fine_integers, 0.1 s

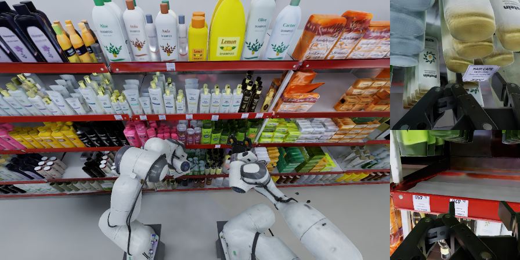R 446 -316 583, 97 -26 1, 26 97 -2, 60. L 536 129 146, 58 33 -74, -40 91 9, 44. Camera -129 -18 1276, 66 -4 -75, -4 -100 1
44562,-31598,58333,1916,15541,-2209,5968,53637,12928,14579,-4491,23882,3008,4360

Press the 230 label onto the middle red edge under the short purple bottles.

44685,-31893,58109,2145,15592,-2167,6009,53635,12926,14577,-4493,23887,3005,2800
